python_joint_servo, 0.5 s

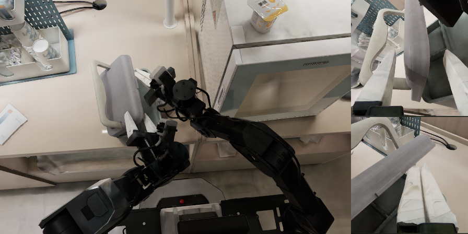R joints 43 138 -84 -46 2 -1, 453 120 234, 69 71 -12, 72 -69 1, 0. L joints -57 108 -44 -26 70 9, 317 131 232, 93 31 -19, 9 -70 -71, 58. Camera 41 51 1018, 32 -3 -95, -10 -99 0
right.servo_j([0.755, 2.403, -1.462, -0.795, 0.033, -0.018])
right.gripper.move(0.000)
left.servo_j([-0.997, 1.878, -0.762, -0.447, 1.227, 0.165])
left.gripper.move(0.058)

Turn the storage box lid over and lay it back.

right.servo_j([0.756, 2.403, -1.460, -0.794, 0.030, -0.017])
left.servo_j([-0.997, 1.883, -0.781, -0.403, 1.243, 0.147])
left.gripper.move(0.021)
